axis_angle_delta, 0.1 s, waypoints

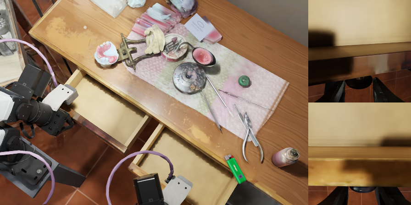R 108 -154 -52, 24 0 -97, 0 -100 0, 32. L 136 198 -49, 22 -29 -93, 0 -95 30, 31. Camera 92 -133 887, 24 16 -96, 56 -83 0

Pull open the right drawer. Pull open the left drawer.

right position: -0.9 -0.4 -0.1; rotation: -0.13 0.95 -0.28 3.1; gripper: 0.0
left position: -1.6 -0.2 -0.3; rotation: -0.12 0.93 -0.35 3.6; gripper: 2.4
